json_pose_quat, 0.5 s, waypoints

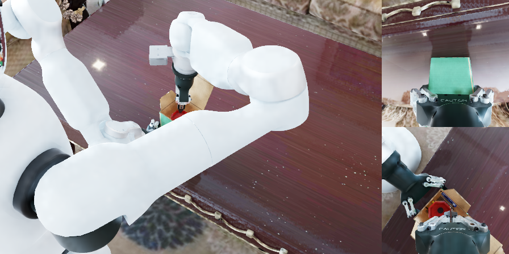R 502 -23 127, 3 13 -99, 83 55 9, 2. L 482 -37 54, 80 -15 -58, 18 98 0, 89. Camera -165 -493 1064, 52 34 -78, 54 -84 0
{"right": {"position": [0.502, -0.023, 0.127], "rotation": [0.018, -0.469, -0.881, -0.063], "gripper": 0.002}, "left": {"position": [0.482, -0.037, 0.054], "rotation": [0.459, 0.081, 0.884, -0.042], "gripper": 0.089}}

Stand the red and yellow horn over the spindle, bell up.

{"right": {"position": [0.502, -0.024, 0.121], "rotation": [0.018, -0.469, -0.881, -0.062], "gripper": 0.000}, "left": {"gripper": 0.048}}
